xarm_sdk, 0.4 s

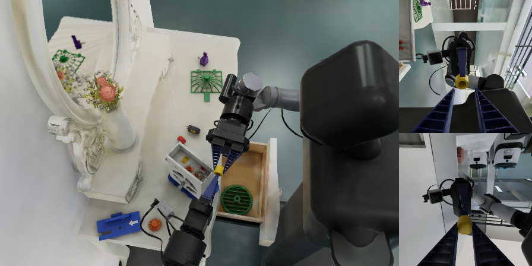R 275 -17 315, 18 98 0, -98 18 0, 24. L 284 21 320, -22 -98 0, 1 0 100, 36. Camera 280 334 1124, 7 -49 -87, -99 -14 0
right.set_servo_cartesian([275.5, -17.0, 314.7, -113.7, 89.8, -34.0])
right.set_gripper_position(194)
left.set_servo_cartesian([283.6, 20.8, 320.3, 89.8, 0.3, -12.5])
left.set_gripper_position(295)

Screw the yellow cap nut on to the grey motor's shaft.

right.set_servo_cartesian([288.0, -63.1, 315.1, -147.7, 76.8, -63.1])
right.set_gripper_position(0)
left.set_servo_cartesian([288.3, 64.0, 338.0, 90.0, 0.2, -12.4])
left.set_gripper_position(296)
